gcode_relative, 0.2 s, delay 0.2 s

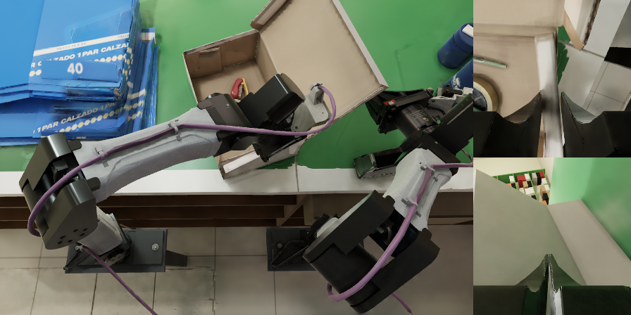R 300 -316 188, 91 29 -31, -30 -9 -95, 0. L 206 -134 122, 21 -55 -81, -93 -36 1, 20. Camera -50 -43 796, 32 0 -95, -1 -100 0

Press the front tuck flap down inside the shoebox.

T2 G91 G1 X-0.1 Y1.1 Z-3.8 A0.0 B0.0 C0.4 S15.3
